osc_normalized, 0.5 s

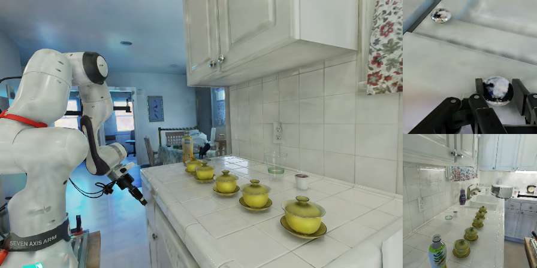R 321 349 -131, 53 -30 -79, 2 94 -34, 35. Camera 149 -623 280, 47 88 -9, 88 -47 -5

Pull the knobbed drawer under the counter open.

[-0.397, 0.009, 0.001, 0.000, 0.124, -0.045, 0.99]
